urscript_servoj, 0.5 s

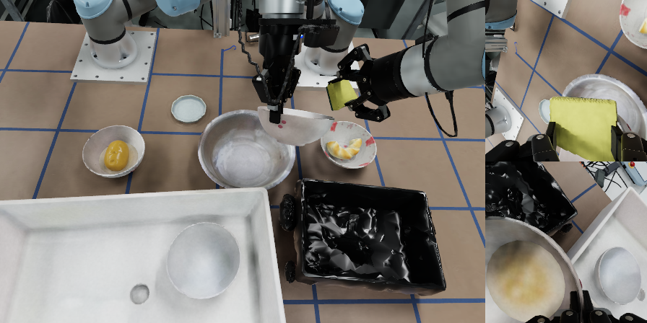R joints 132 -77 91 -135 -111 -14, 494 115 325, 57 4 -82, 64 -65 41, 7. L joints -80 -99 -80 -123 77 -107, 435 246 333, -47 -35 -81, 69 42 -59, 47. Camera 870 18 798, -50 6 -86, 1 100 6
servoj([2.3051, -1.3405, 1.5891, -2.3478, -1.9431, -0.2392]) # right
rq_move(233) # right
servoj([-1.4046, -1.7283, -1.3983, -2.1538, 1.3437, -1.8636]) # left
rq_move(117) # left

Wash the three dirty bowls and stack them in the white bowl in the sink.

servoj([2.4269, -1.3305, 1.7936, -2.9294, -2.1915, -0.5987]) # right
rq_move(255) # right
servoj([-1.2529, -1.8126, -1.3755, -2.4222, 1.2429, -1.7834]) # left
rq_move(234) # left
